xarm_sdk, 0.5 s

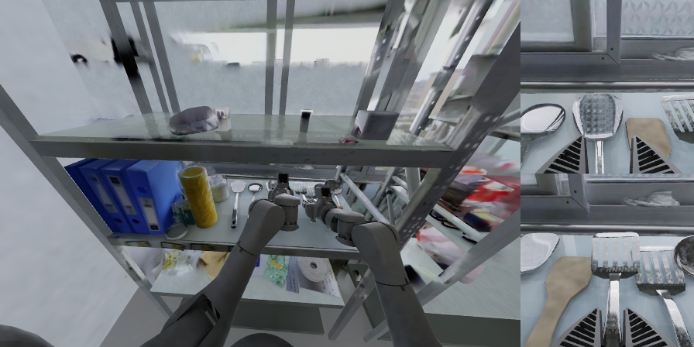R 624 -221 44, 87 4 -49, 4 -100 -2, 20. L 638 -76 106, 89 -7 -45, -8 -100 0, 41. Base. Camera 52 22 541, 87 -1 -50, -1 -100 1
right.set_servo_cartesian([623.6, -221.4, 44.1, -177.6, -60.7, 0.0])
right.set_gripper_position(139)
left.set_servo_cartesian([638.2, -76.4, 106.3, -179.5, -62.9, -4.9])
left.set_gripper_position(287)
base.move(0.0, 0.0, 0.0)

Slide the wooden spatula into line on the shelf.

right.set_servo_cartesian([629.3, -215.5, 26.8, -176.1, -60.5, -1.9])
right.set_gripper_position(0)
left.set_servo_cartesian([638.2, -76.4, 106.4, -179.5, -63.0, -4.9])
left.set_gripper_position(295)
